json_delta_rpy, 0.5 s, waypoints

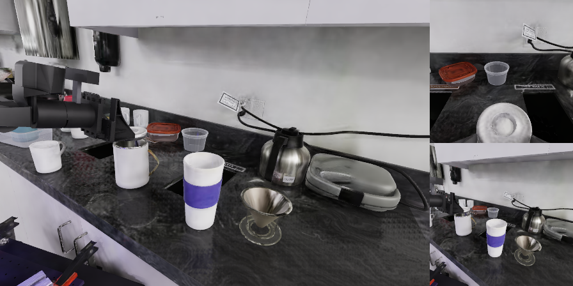R 370 -13 160, 98 -4 -18, -4 -100 1, 70. Camera 20 -492 348, 83 45 -34, 50 -86 8

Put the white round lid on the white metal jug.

{"arm": {"position": {"x": -4.1, "y": -0.1, "z": -7.1}, "rotation": {"roll": 0.2, "pitch": 0.2, "yaw": -0.2}, "grip": 0.75}}
